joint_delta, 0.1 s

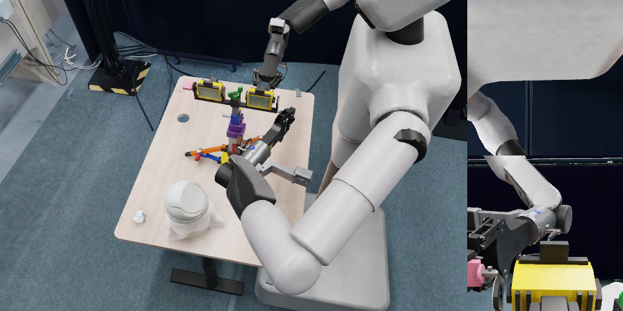R joints 29 79 -69 -106 67 -34 54, 283 -109 370, 6 100 -2, 100 -6 -2, 22. L joints -59 52 98 -102 63 -50 43, 193 -19 366, -43 -90 0, -1 0 -100, 29. Camera 214 696 1121, 11 -59 -80, -98 -19 0

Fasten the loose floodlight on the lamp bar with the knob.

R500500500500500500500488 L507480503487478516469488
